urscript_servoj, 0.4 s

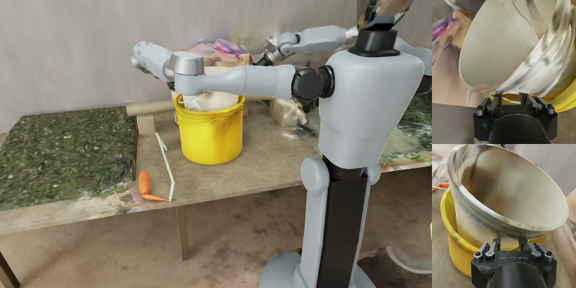R joints 36 83 -75 74 69 -24 -25, 563 254 332, 23 72 -66, 94 0 33, 36. L joints 81 8 -39 -66 -35 -30 62, 536 562 338, 58 -44 -68, -79 -11 -61, 36. Camera -786 654 809, 84 -17 -51, -21 -98 -1
servoj([0.6224, 1.4496, -1.3130, 1.2938, 1.2101, -0.4137, -0.4293]) # right
rq_move(165) # right
servoj([1.4142, 0.1320, -0.6743, -1.1501, -0.6122, -0.5157, 1.0782]) # left
rq_move(165) # left

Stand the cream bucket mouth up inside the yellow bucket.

servoj([0.6106, 1.4692, -1.3122, 1.2943, 1.2043, -0.3990, -0.4233]) # right
servoj([1.4149, 0.1062, -0.6776, -1.1725, -0.5957, -0.5258, 1.0665]) # left
rq_move(164) # left
